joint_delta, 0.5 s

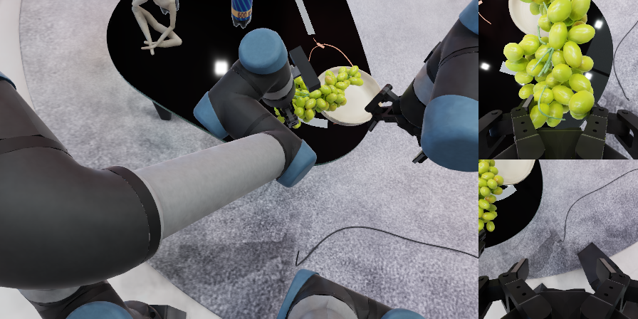R joints -204 -117 116 -90 -90 18, 328 -245 321, 1 -1 -100, -66 -75 0, 85. L joints -226 -76 115 -149 -91 21, 504 -78 153, 23 -27 -94, -91 -40 -11, 55. Camera 21 37 882, 43 -1 -90, 2 -100 2

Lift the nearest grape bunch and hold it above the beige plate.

L496494501499489549460
